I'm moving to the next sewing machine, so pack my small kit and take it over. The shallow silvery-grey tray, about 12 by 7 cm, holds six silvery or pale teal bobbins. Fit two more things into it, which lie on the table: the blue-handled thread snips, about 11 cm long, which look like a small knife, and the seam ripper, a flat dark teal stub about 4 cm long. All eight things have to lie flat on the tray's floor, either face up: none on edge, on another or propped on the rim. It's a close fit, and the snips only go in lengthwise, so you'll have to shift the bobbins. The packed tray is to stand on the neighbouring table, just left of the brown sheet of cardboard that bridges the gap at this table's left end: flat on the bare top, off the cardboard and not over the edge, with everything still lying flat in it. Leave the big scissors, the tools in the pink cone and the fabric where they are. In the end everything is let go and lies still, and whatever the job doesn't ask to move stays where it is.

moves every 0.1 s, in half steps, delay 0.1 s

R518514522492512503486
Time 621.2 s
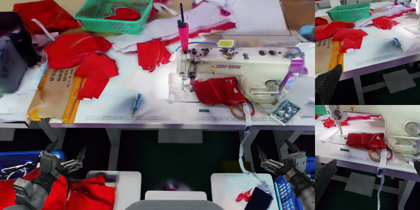C556 R583708350479528594598501521101e588717195 L417711356530528591595498469100e404719201

R535526543482524506486
R520514536488516505489e540498534
R518510536490516503500e558480532
R535532543482524504500
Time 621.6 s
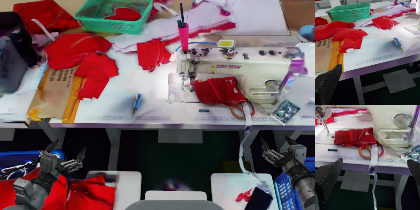C556 R589712357491536593600505508087e592719202 L417711356530528591595498469100e404719201

R520522534488516503500
R522522534486516503500e569462545
R535530543482524506500e581456566
R524520536488516501500
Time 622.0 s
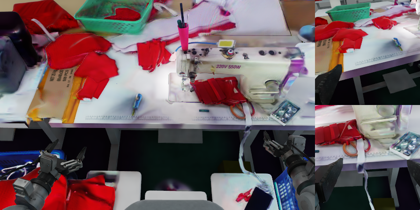C556 R596717364504546589599509491087e605713210 L417711356530528591595498469100e404719201

R522524536486516503500
R533530545482524506500e541488588
R524516538488516503500e543472568
R526518538488516503500
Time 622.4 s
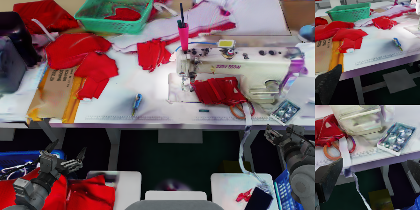C556 R601722372514555582597510476087e614710225 L417711356530528591595498469100e404719201

R537530545482526504500
R526518540488518503500e532472575
R522514542488516505500e534460573
R541526544482524504500
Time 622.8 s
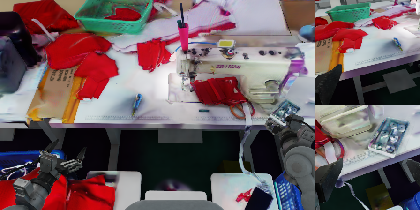C556 R607726379523563574592510462087e619707240 L417711356530528591595498469100e404719201

R528520537488518503500
R524518540488518505500e500488576
R535528545482526506500e496486595
R532516537486520501500
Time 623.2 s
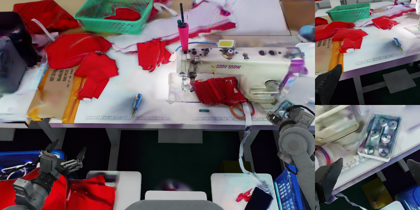C556 R613731387532571562585508448087e619705255 L417711356530528591595498469100e404719201

R524518538488516503500
R528522535486518505500e487486570
R526522538486520505500e493476569
R522508522492512501500
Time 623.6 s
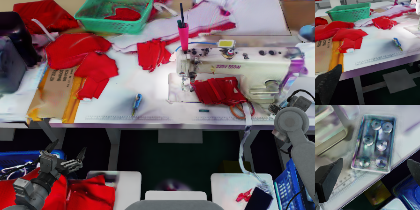C556 R617735393536577552578505438087e617705268 L417711356530528591595498469100e404719201

R514508519494508503500
R516512516494510503500e501476532
R514512519494510503500e503468534
R515508513494508499500
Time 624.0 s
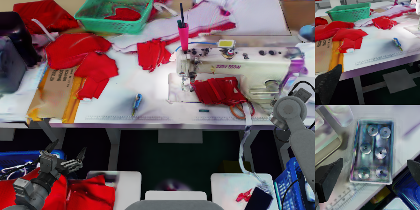C556 R622738398539581544572503431087e616700277 L417711356530528591595498469100e404719201

R511506511494508501500
R507508511496506502500e502474522
R509508511496506502500e510464519
R515506509494506499500
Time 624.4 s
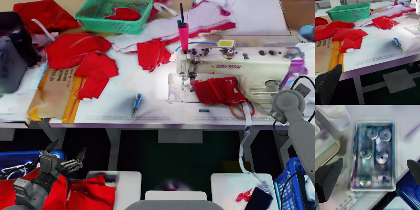C556 R623739400540583540569501427087e616697282 L417711356530528591595498469100e404719201

R507504509496504500500
R503502506e505482508
Re508482501
R504498500
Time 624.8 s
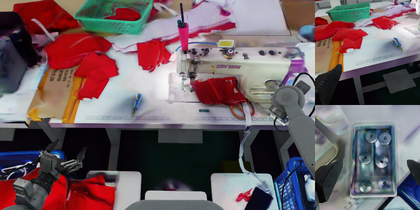C556 R625740401541583537567500426087e616693284 L417711356530528591595498469100e404719201

hold
hold
R498514500
R498526502
R496530500
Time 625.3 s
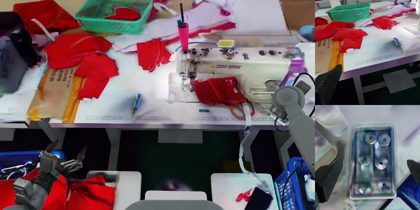C556 R625741402541583537567500426087e617692284 L417711356530528591595498469100e404719201

R496526498498502498500e506482503
R498514500e510474503
R504508500
R504510500
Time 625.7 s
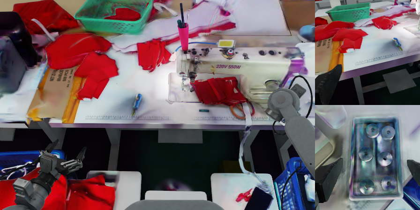C556 R624745402542583536566499425087e617690285 L417711356530528591595498469100e404719201

R502516498
R502518498e508488497
R502514500e508484499
R504506500
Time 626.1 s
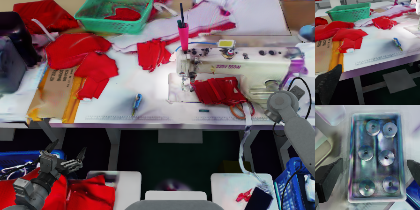C556 R624748402542583536566499425087e618690285 L417711356530528591595498469100e404719201

hold
hold
hold
hold
R502500500500500500468
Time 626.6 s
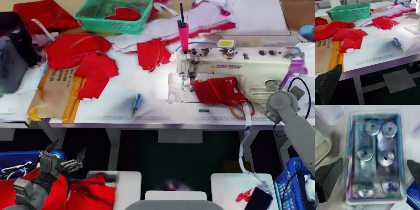C556 R624748402542583536566499425087e618689285 L417711356530528591595498469100e404719201

R502498500500500500468
R500500500500500500476
R500500500500500500485
R500500500500500500484
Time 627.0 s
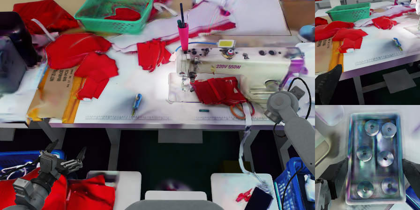C556 R624748402542583536566499425071e618688284 L417711356530528591595498469100e404719201

R500500500500500500484
R500480484
R499462468
R488450465
R473452471
R448462483
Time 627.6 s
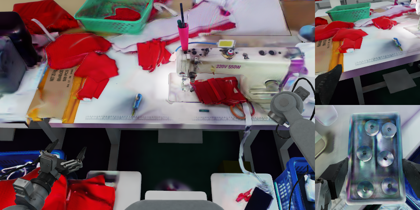C556 R624742396542583535566499425071e621686281 L417711356530528591595498469100e404719201

R433468495502496502490e501482512
R426474504502494502490e498480518
R432482503502490498490
R424494504500488500490
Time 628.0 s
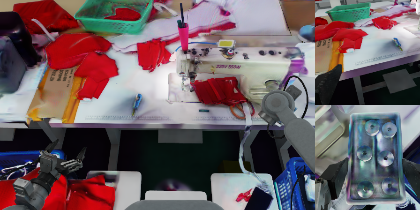C556 R612736394541583537567500426071e621683283 L417711356530528591595498469100e404719201

R418500502500486500490
R450498503500490500490
R452498503500490500490e499480514
R440498502500490500490e496478521
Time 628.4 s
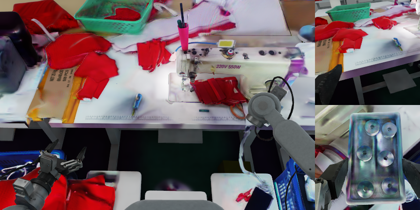C556 R600736395538583540573500431071e619684286 L417711356530528591595498469100e404719201

R422496504502486498490
R448498501500492500490
R450500501500492500490
R440498504500490500490e490482523
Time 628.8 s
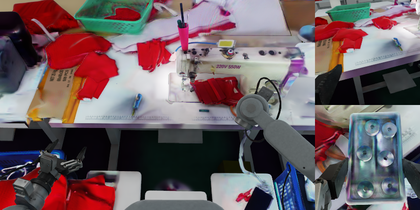C556 R589736395536583542577499436071e617682290 L417711356530528591595498469100e404719201

R418500504500486500490e487478531
R452494503502490500490
R452496501500490500490
R440500502500490500490
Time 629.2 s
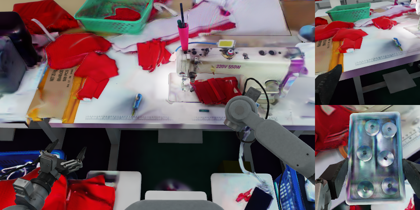C556 R577736396533583545581500442071e615679294 L417711356530528591595498469100e404719201

R416500505500486500490e478482536
R450500501500492500490e490470525
R454494503502492498490
R440496504500490498490
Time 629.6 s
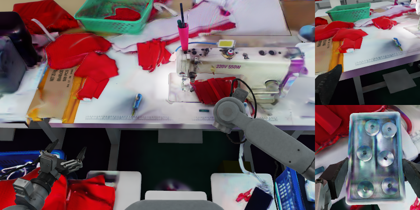C556 R566736396530583547585500447071e612677299 L417711356530528591595498469100e404719201

R418500502500484500490
R452498501500490500490e488472521
R454500501500492500490e486464524
R442494506502490500490
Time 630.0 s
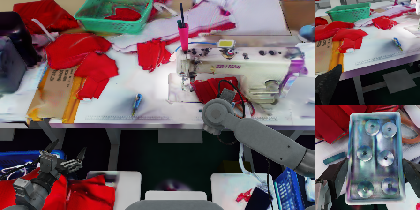C556 R554736396526583548588500453071e608675304 L417711356530528591595498469100e404719201

R422498504500486500490
R452500501500492500490
R454500503500492500490e478470524
R442500504500490500490e471462531
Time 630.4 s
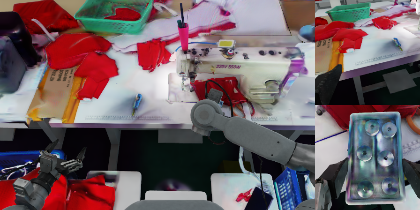C556 R542736397522584550591500459071e603673309 L417711356530528591595498469100e404719201

R424496508502486498490
R454498505502492498490
R456502506500494500490
R443504510500492500490e463472528
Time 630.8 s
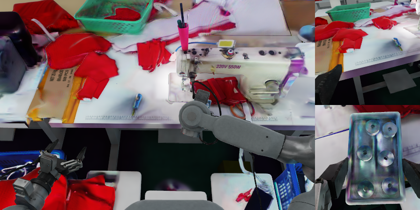C556 R532736397520583552594500465071e598669314 L417711356530528591595498469100e404719201

R425504510500488500490e453466535
R431502515502492498490
R432506519
R435508517
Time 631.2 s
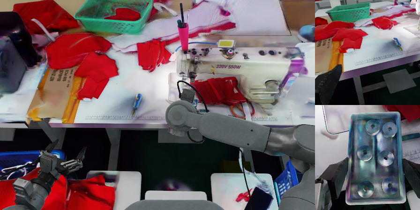C556 R517737400516583553596500471071e588665321 L417711356530528591595498469100e404719201

R440512518e437480531
R438514520e431476529
R440508524
R442510524
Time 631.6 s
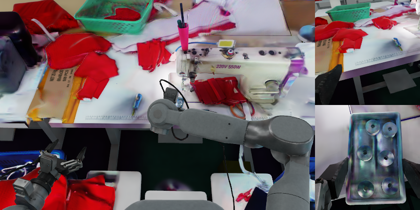C556 R504739403516583553596500471071e576663326 L417711356530528591595498469100e404719201

R444512522
R449514517e441490514
R465510512e457484510
R481510512
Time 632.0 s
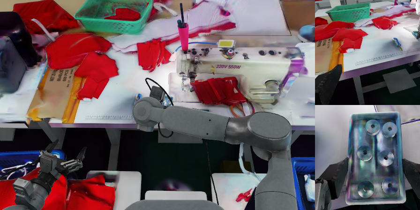C556 R493741407516583553596500471071e564663329 L417711356530528591595498469100e404719201

R483516510
R482520506
R488514503
R494512503e488492501
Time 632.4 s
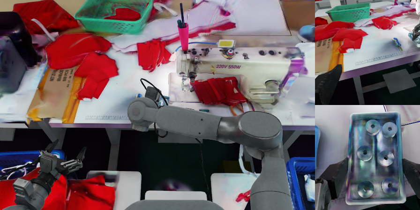C556 R490744408517583553596500471071e560663330 L417711356530528591595498469100e404719201

R498514500e490490501
R500514500
R498514500
R498516500
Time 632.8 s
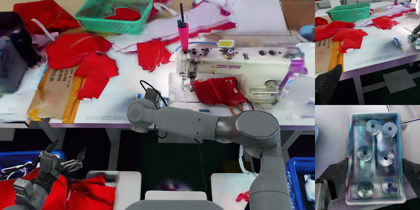C556 R489746408517583553596500471071e558662330 L417711356530528591595498469100e404719201

R498512500
R500506500
hold
hold
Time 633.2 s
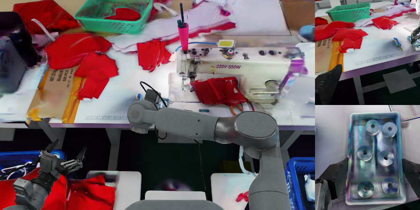C556 R489748409517583553596500471071e558663331 L417711356530528591595498469100e404719201

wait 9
R492502499
R486502499
R484502500
R490500499
R496500498
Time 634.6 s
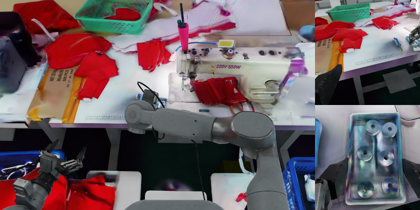C556 R487748409517583554596500471071e556663331 L417711356530528591595498469100e404719201

hold
hold
hold
R500500498498502500514 L520510520492500503460
R500500498498502500511 L540518540482500506460
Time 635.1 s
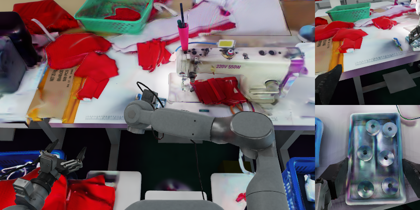C556 R487748409517583553596500471072e555663331 L417712357529529591595497470096e402719202

R500500502500500500509 L555510549483502508460e411484575
R502494504 L557506550485502508460e365432580
R502492504 L557520548481504508460
R500490502 L555522545481504508460
